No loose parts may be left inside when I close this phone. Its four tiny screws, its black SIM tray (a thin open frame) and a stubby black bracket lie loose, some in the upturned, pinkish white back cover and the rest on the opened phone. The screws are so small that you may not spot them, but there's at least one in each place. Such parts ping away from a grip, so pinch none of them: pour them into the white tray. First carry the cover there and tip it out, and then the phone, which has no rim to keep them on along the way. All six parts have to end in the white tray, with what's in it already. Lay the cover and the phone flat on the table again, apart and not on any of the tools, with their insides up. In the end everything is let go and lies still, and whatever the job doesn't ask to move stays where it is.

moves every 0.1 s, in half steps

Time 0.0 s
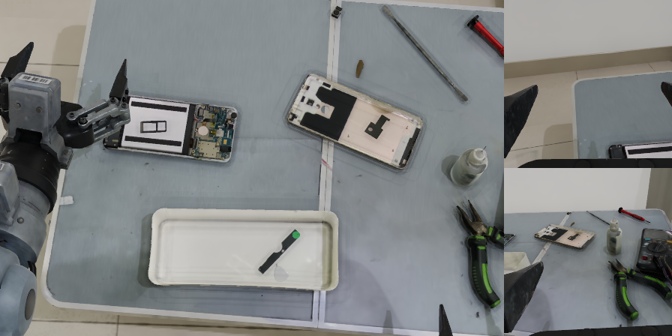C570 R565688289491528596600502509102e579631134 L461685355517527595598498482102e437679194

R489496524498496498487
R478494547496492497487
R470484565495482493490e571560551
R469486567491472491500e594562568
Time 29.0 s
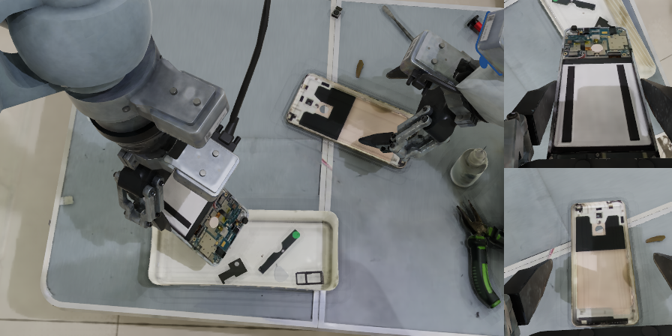C570 R541704344443578524541502591088e624647244 L491687311518598489451499413072e397598282

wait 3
L493500523497496494490
L488498544496494488490
L481504557493486479490
L485510556490484471490
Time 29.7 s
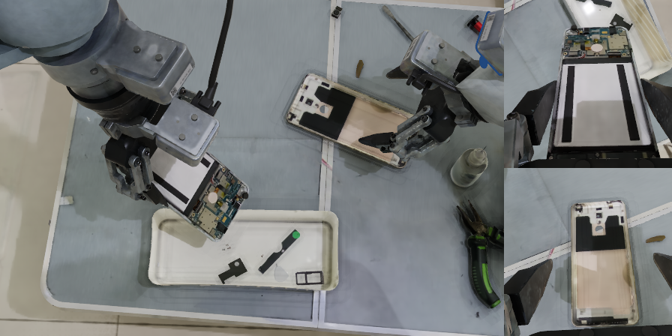C570 R541704344443578524541502591088e624647244 L490687319530594486455501411072e395600279

L481522555490480469490e474526473
L483526555490480467490e481528476
L478534549488482467490
L480538549488480467490
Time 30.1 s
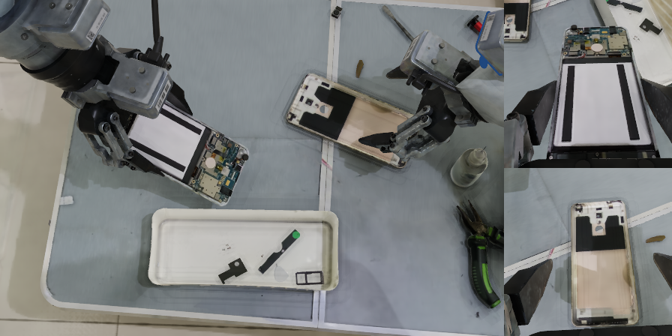C570 R541704344443578524541502591088e624647244 L488692329554583484466504406072e391607275

L482542547488480469490
L484544543488480469490
L485548540490480467490
L487550538490482467490
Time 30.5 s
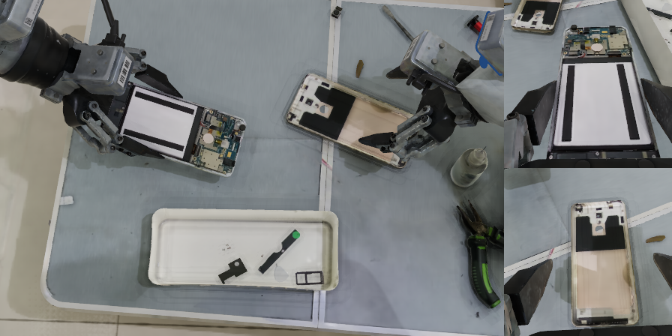C570 R541704344443578524541502591088e624647244 L486701337574566486479503402072e392617273

L486552532488484471490
L489548526491486477490
L489540520494488483490
L492524513495492491490
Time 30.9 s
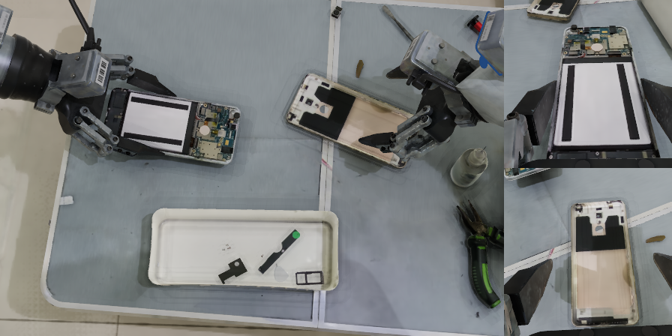C570 R541704344443578524541502591088e624647244 L484709341584553489487499401072e397626274

L495518509497496496490
L501514508
L501516504499498496490
L501514504
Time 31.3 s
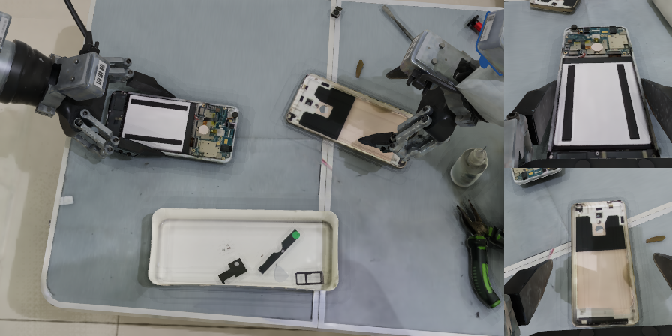C570 R541704344443578524541502591088e624647244 L484713342585551490489499401072e399629275

L499514504
L501512504
L501512504
L501508504
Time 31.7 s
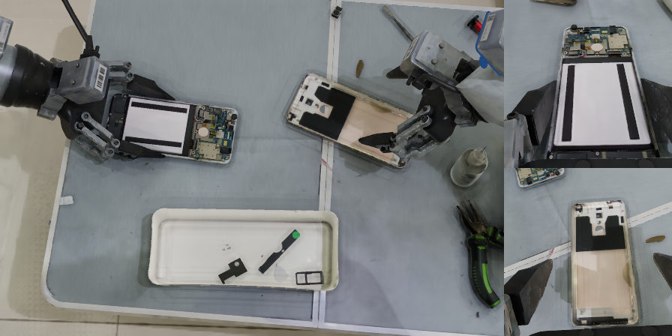C570 R541704344443578524541502591088e624647244 L484715343586551490489499401072e400630275

L500504502
hold
hold
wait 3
L498502500498500498517
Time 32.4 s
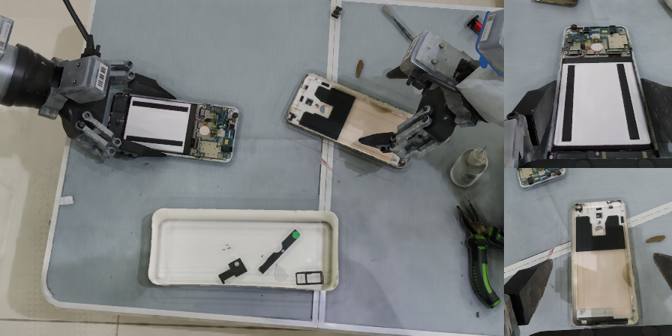C570 R541704344443578524541502591088e624647244 L484715343586550490489499401073e401631276

L498502500498500498517
L498500500500498500514
L500498500500500500505
hold
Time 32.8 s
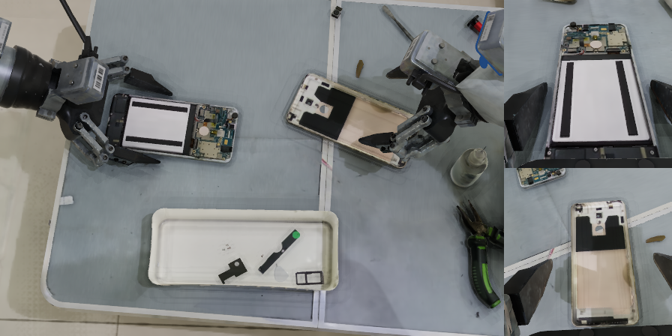C570 R541704344443578524541502591088e624647244 L483716343586550490489498401088e401631275

hold
hold
L500482502
L498464502
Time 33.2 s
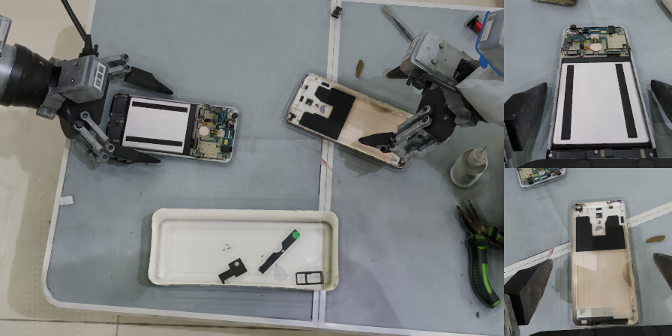C570 R541704344443578524541502591088e624647244 L483714343586550490489498401088e400630275

L484438504
L472422504
L480446505
L496480503
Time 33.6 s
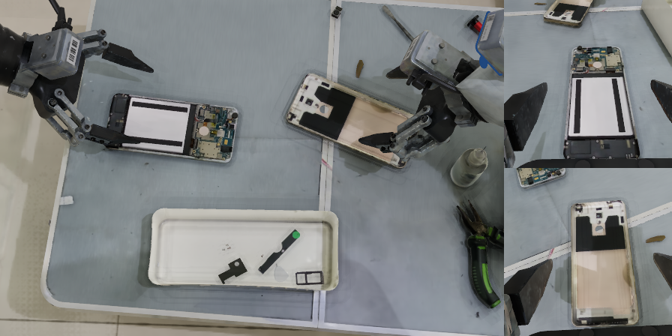C570 R541704344443578524541502591088e624647244 L479703344586550490490499401088e395625273

L505498495
hold
hold
hold
